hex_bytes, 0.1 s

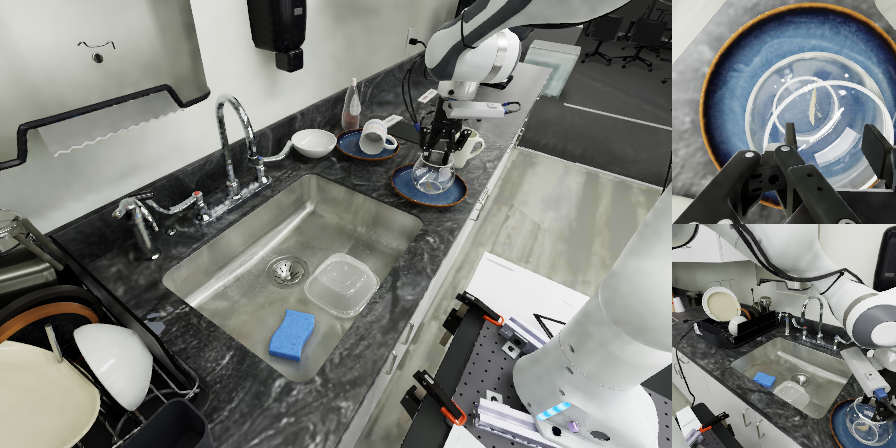R 293 441 779, -5 99 -10, -99 -7 -16, 52. Camera 543, 3 66 75, 100 -5 0

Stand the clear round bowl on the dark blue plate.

800800800800800800016
